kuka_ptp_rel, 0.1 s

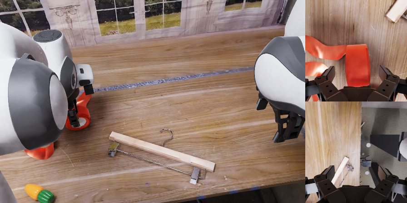R joints -1 -42 1 -155 0 112 44, 320 -253 305, -3 0 -100, -100 0 3, 85. L joints 1 31 -3 -113 3 144 34, 615 222 64, 1 0 -100, -99 -11 -1, 85. Camera -16 77 860, 62 -12 -78, -18 -98 0

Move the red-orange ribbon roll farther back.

; hold
